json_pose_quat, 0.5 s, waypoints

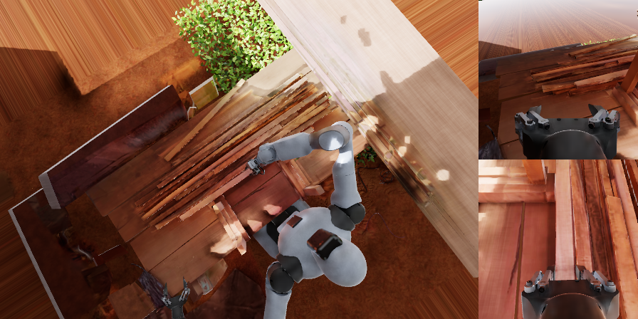R 435 -18 85, 4 41 -91, 99 -13 -1, 36. L 274 627 277, 75 -31 -59, -38 -92 1, 90. Camera 377 91 1531, 10 -9 -99, -67 -74 -1
{"right": {"position": [0.435, -0.018, 0.085], "rotation": [0.142, -0.736, -0.644, -0.154], "gripper": 0.036}, "left": {"position": [0.274, 0.627, 0.277], "rotation": [0.091, 0.874, -0.173, 0.444], "gripper": 0.090}}

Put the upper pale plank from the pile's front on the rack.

{"right": {"position": [0.450, -0.016, 0.117], "rotation": [0.139, -0.734, -0.643, -0.166], "gripper": 0.000}, "left": {"rotation": [0.090, 0.874, -0.173, 0.444]}}
